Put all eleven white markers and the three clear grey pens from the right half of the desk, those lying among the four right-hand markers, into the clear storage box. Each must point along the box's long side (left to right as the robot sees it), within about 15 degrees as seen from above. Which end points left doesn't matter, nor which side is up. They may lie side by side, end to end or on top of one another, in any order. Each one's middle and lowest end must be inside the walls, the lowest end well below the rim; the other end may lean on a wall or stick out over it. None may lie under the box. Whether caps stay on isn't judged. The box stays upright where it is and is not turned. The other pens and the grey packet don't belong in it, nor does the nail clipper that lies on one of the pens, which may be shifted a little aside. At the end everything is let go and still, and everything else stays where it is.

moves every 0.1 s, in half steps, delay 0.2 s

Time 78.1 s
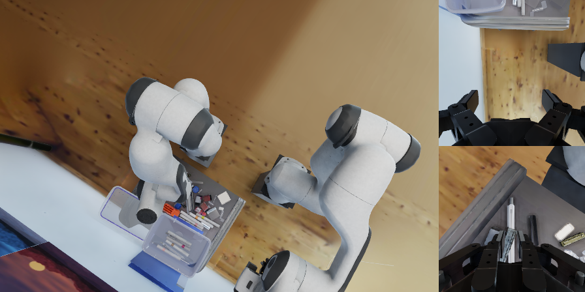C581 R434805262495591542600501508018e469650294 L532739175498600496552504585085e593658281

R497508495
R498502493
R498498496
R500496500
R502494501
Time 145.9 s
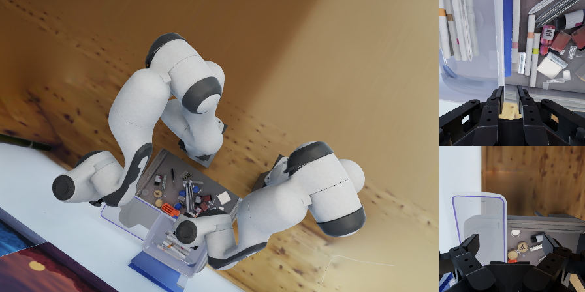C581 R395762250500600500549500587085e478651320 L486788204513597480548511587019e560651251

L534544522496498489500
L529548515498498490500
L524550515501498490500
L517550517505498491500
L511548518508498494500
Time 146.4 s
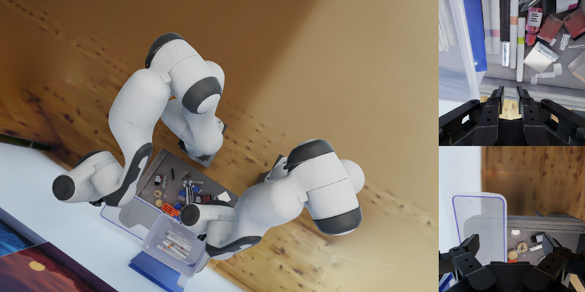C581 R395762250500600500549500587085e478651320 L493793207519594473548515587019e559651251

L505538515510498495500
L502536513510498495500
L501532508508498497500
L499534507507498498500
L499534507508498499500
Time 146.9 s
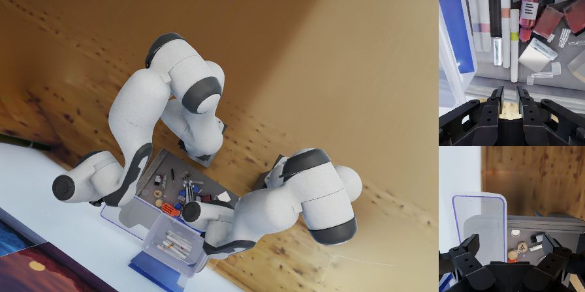C581 R395762250500600500549500587085e478651320 L495798208522594473548514587019e556651246

L495532509510498498500
L495528509511498499500
L492524509510498501500
L489520506510498501500
L489516506508498499500
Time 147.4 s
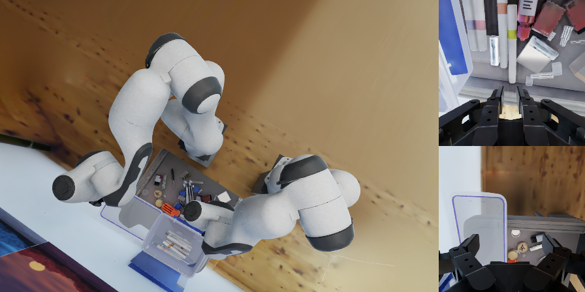C581 R395762250500600500549500587085e478651320 L496801208522594473548514587019e555652243

L490516505508498499500
L492516506508498499500
L492516506508498499500
L495512506506500500500
L496508505
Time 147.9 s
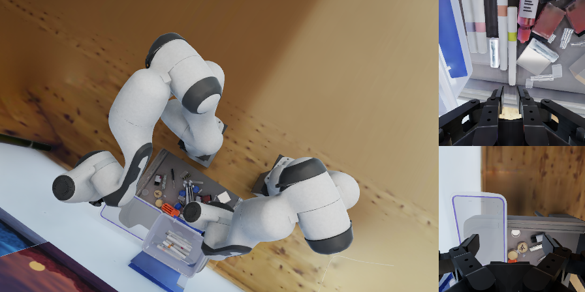C581 R395762250500600500549500587085e478651320 L495802208522594475547512587019e554652240

L497502503
hold
L500494500
L501494498
L503494500
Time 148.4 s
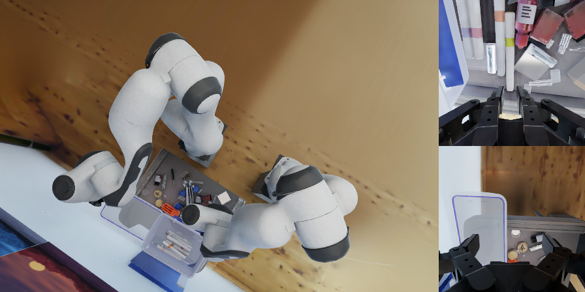C581 R395762250500600500549500587085e478651320 L495803209522595478547510588019e553653237

L503494497
L504494495
L504494495
L504494495
L504494495
L508504491
L512514489
L515524489
L517534493
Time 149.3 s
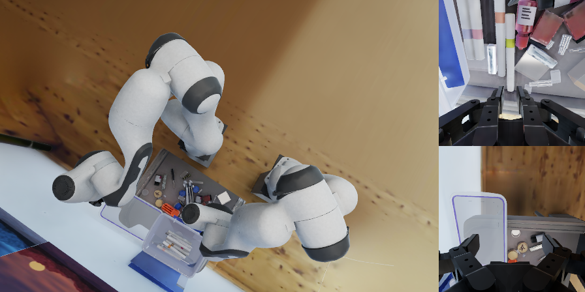C581 R395762250500600500549500587085e478651320 L494803208522594474548512587019e553653236

L514538499506498500500
L510542506508496499500
L506544511511496499500
L504544511511498499500
L501540511511498499500
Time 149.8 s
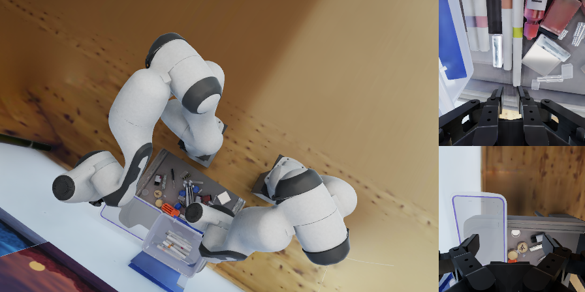C581 R395762250500600500549500587085e478651320 L497805205522593471548515586019e553654234

L498538511510498501500
L495532512510498501500
L494528510510498501500
L494528513510498501500
L494528513510498501500
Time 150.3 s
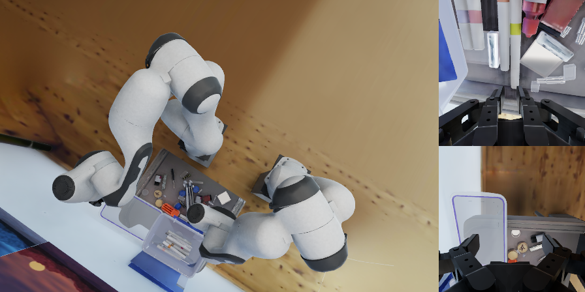C581 R395762250500600500549500587085e478651320 L498808205522593472548515587019e552655231

L494528513510498501500
L494526513511498499500
L495526514510498498500
L496524517510500498500
L497520519507500498500
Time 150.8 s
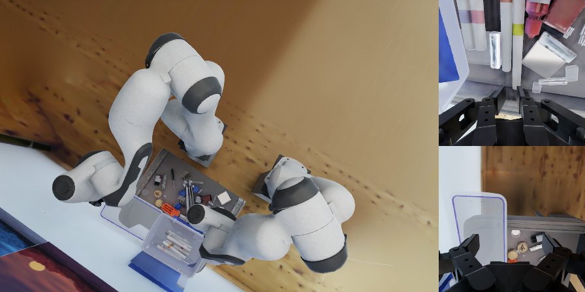C581 R395762250500600500549500587085e478651320 L498809204522594473547514587019e551655230

L497514516506502500500
L497510513
L495504509
L496498502
L497494497
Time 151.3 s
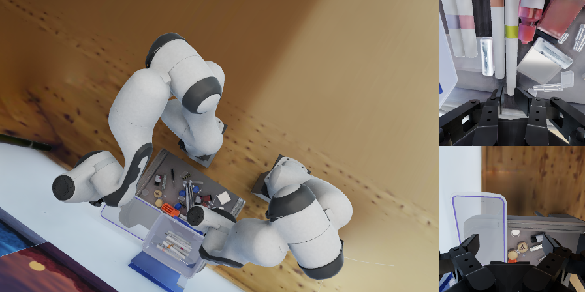C581 R395762250500600500549500587085e478651320 L498812207522595477547510588019e550657226

L501492493
L502494494
L502494494
L504494495
L504494495
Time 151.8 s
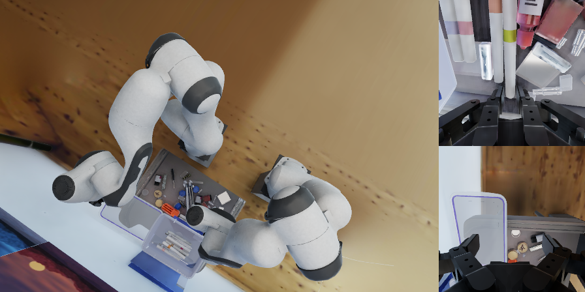C581 R395762250500600500549500587085e478651320 L497812207522595477547510588019e549657225

L503494497
L503494497
L503494497
L503494497498500499481
L503494497498500499481
L503494497498500499483
L504496498498500499487
L506498500498500499487
L506498500498500499487
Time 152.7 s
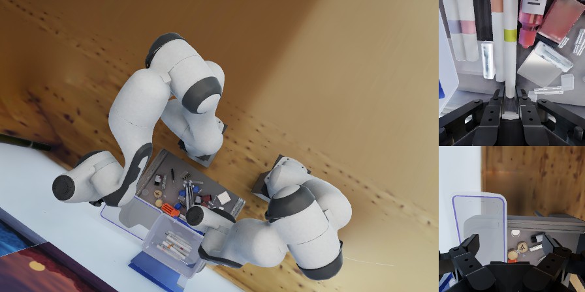C581 R395762250500600500549500587085e478651320 L497811206522595477547511587013e549657226

L504498501
L504498501
L504498501
hold
hold
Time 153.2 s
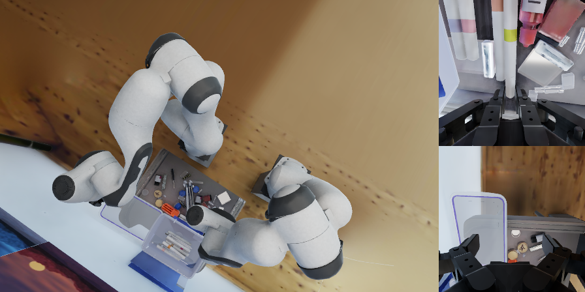C581 R395762250500600500549500587085e478651320 L497811206522594476547511587013e550657226

L500500503501502498490
L500500503501506498490
L500498503501508498490
L500492503503510500490
L499488502503512500490
L500466503502510501490
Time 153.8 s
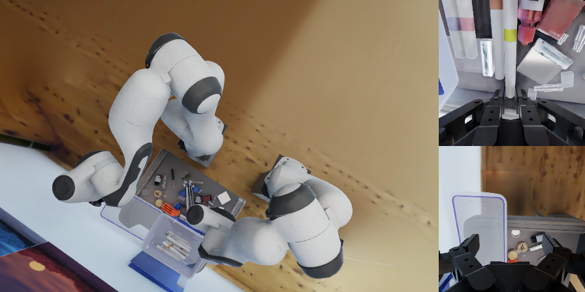C581 R395762250500600500549500587085e478651320 L497811206522594475548511587013e550656228

L502448504503506500490
L493420508499504502490
L486400504493502505490
L477386502486500507490
L472380502482498508490
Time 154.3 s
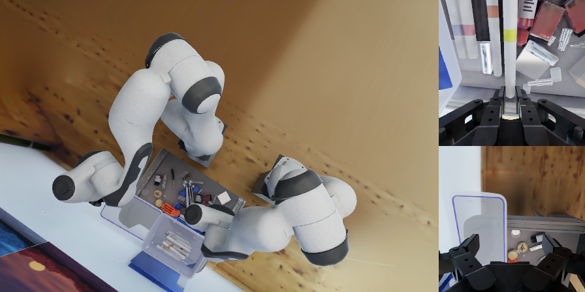C581 R395762250500600500549500587085e478651320 L495802209522595478549509587013e555653240

L475400502483500507490
L480424504488500505490
L490458502
L496486502
L500502500507504498490
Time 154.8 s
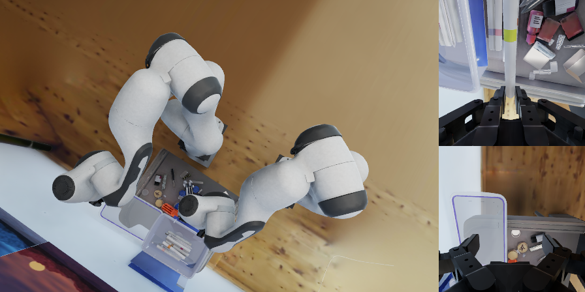C581 R395762250500600500549500587085e478651320 L491784210518593467545522586013e564651261

L502508501508504497490
L499508502508504497490
L499508502507502498490
L497508500507502498490
L497506500506502500490
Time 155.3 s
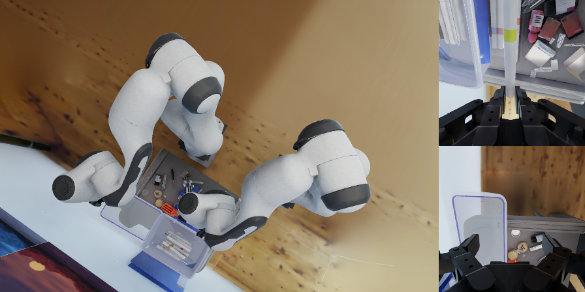C581 R395762250500600500549500587085e478651320 L491784210518593467547521586013e566651264

L497506497
L497506497
L496506499
L496506502
L495506503
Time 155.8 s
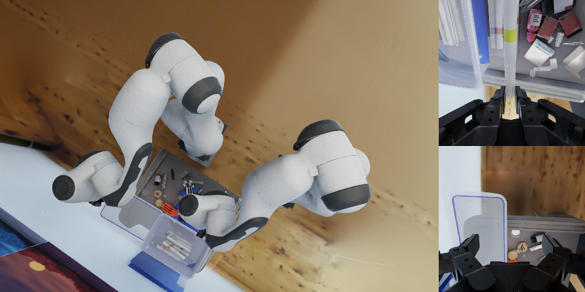C581 R395762250500600500549500587085e478651320 L491784210519593468547520586013e565651264

L493502502
L492500501
L492498501
L493498499
L496498499
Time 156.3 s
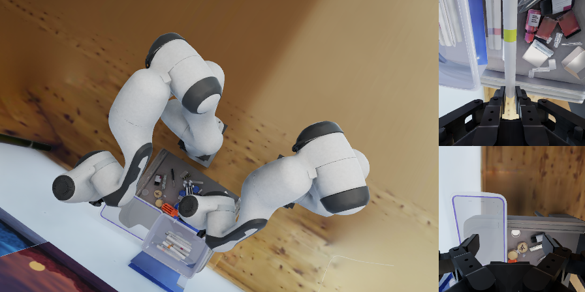C581 R395762250500600500549500587085e478651320 L491785210519593469547519586013e565651263

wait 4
L492500491
L485500484
L463500463496500502490
L444498446493500502490
L446502450493498502490
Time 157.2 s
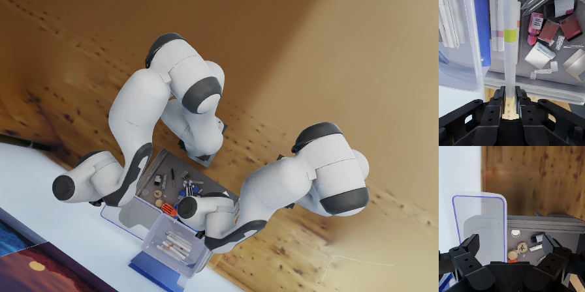C581 R395762250500600500549500587085e478651320 L489784208518593469547520586013e563651260

L437504450495498503490
L433506449495498503490
L430502447492498503490
L425500443492496503490
L425500440493496502490
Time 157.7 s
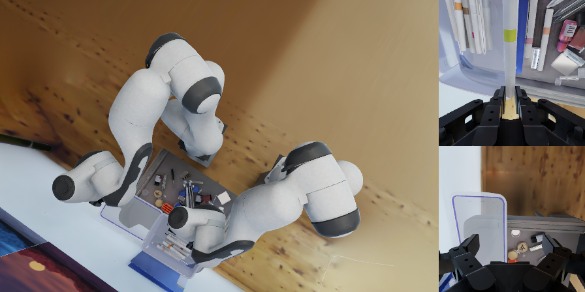C581 R395762250500600500549500587085e478651320 L478783196514593465547525585013e557652247

L425498440492496501490
L431518440492498501490
L435536441492498501490
L443548447493498502490
L455560463496496499490
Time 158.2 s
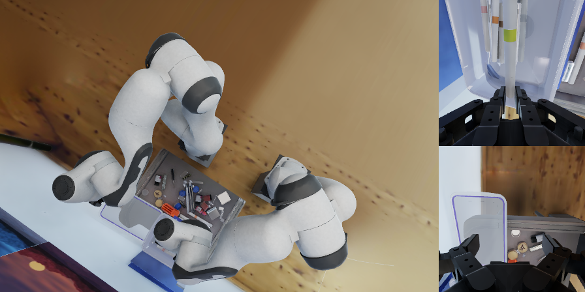C581 R395762250500600500549500587085e478651320 L465785183512591461546529584013e550657227

L466560478496498499490
L474552488494498498490
L477540493491500498490
L480522493490500499490
L480512493490500499490
